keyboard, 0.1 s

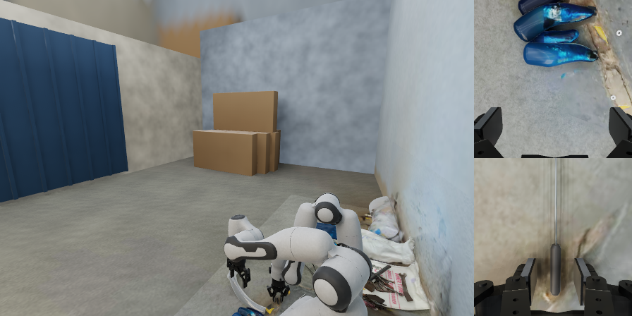R 241 1097 1141, 0 100 -1, 100 0 3, 31. L 6 801 940, 1 100 -1, 64 -1 -77, 85. Camera 1116, 0 21 98, 100 0 0

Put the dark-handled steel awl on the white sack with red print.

R> x3
